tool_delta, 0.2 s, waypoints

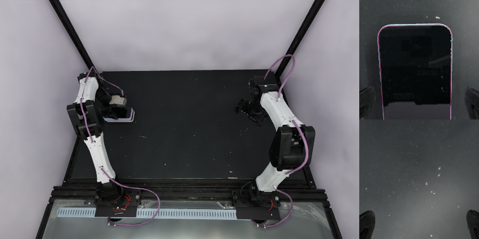R 301 815 498, 0 99 16, 81 10 -58, 93. L -360 874 588, 31 95 -6, -6 -4 -100, 85. Camera 940, -3 86 52, 100 3 0

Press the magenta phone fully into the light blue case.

R500500500500500500499 L497498484506469496497
